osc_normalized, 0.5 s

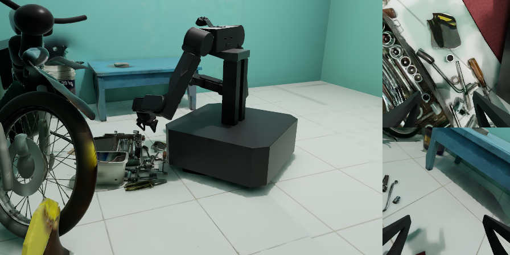R 558 -238 336, 93 -1 -36, 10 -95 29, 99. L 450 207 164, 5 -34 -94, -99 -12 -1, 69. Base. Camera -770 1704 879, 49 -80 -34, -85 -53 0

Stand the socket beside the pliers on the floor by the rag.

done
